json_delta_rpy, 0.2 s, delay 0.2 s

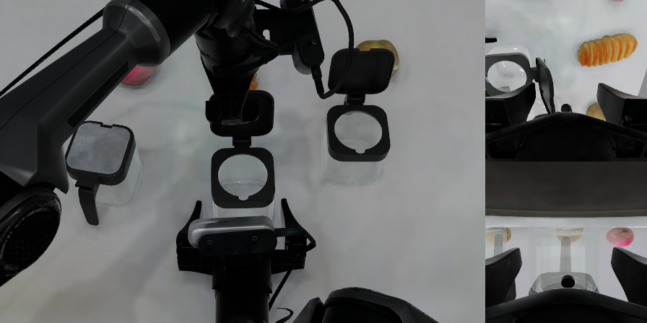R 349 9 36, 96 0 -27, 0 100 0, 97. L 454 12 161, 27 -9 -96, 96 1 27, 81. Camera 3 6 749, 51 0 -86, 0 -100 0

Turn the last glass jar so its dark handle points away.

{"right": {"position": {"x": -17.1, "y": -0.6, "z": 5.8}, "rotation": {"roll": -0.6, "pitch": 1.5, "yaw": 6.5}, "grip": 1.00}, "left": {"position": {"x": -2.5, "y": 0.9, "z": 17.6}, "rotation": {"roll": -1.0, "pitch": -1.4, "yaw": 0.0}, "grip": 1.00}}
